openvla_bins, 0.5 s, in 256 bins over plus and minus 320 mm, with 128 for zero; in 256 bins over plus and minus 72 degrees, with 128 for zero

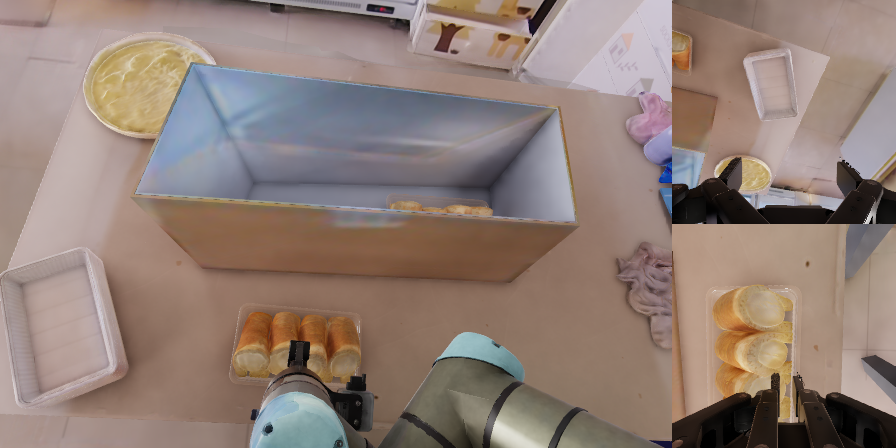R -61 234 618, -11 20 97, -7 98 -20, 14. L -384 79 269, -23 -6 97, -96 18 -22, 88. Camera 745, 13 -41 -90

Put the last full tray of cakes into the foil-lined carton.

126 135 142 128 129 130 41 128 128 128 128 128 128 255
